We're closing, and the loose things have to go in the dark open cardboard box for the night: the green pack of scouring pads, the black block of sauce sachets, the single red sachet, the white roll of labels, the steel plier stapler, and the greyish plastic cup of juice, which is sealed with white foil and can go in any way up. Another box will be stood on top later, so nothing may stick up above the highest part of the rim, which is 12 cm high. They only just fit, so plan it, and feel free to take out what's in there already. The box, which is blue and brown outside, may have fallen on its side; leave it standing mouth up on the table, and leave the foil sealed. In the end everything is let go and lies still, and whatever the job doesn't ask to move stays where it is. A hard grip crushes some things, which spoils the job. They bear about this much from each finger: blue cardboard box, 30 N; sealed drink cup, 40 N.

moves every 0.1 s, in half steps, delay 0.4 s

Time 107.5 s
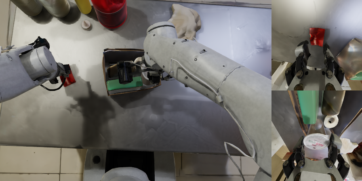C585 R519686281495600492483507598082e562576238 L431703281497600508592500538045e408579235

R502514498
R500512500
R500512500
R500514500
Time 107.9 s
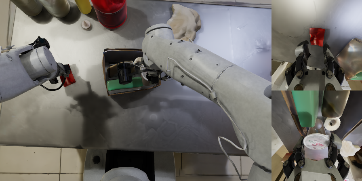C585 R519691281496599490483509598082e561580240 L431703281497600508592500538045e408579235

R500514500
R500512500
R502506500
hold
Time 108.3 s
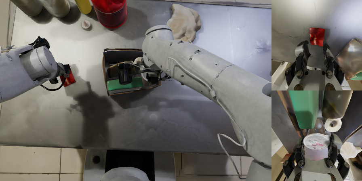C585 R519693281496599490483509598082e562582241 L431703281497600508592500538045e408579235

hold
hold
R502502500500500500514 L500500500500500500537
R502502500500500500510 L500500500500500500537
